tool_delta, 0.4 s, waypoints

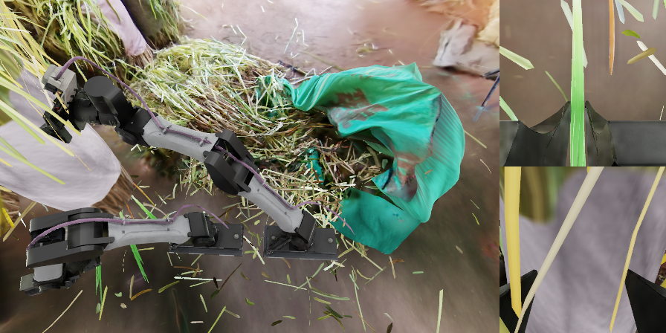R -501 515 425, -99 -12 6, 6 1 100, 87. L -531 940 167, -17 74 65, 97 -1 26, 14. Camera 959, 0 88 48, 100 0 0

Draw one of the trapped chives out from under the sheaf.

R503471508508501501500 L497496496500500499498
